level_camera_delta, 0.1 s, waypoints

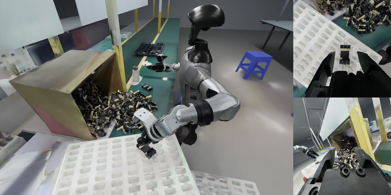R 24 381 827, -78 -30 -55, -62 37 69, 49. L -8 437 316, -36 85 39, 71 -2 70, 55. Camera 586, 0 61 79, 100 0 0

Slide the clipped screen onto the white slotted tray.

R501500500500500500501 L499495502501502502501
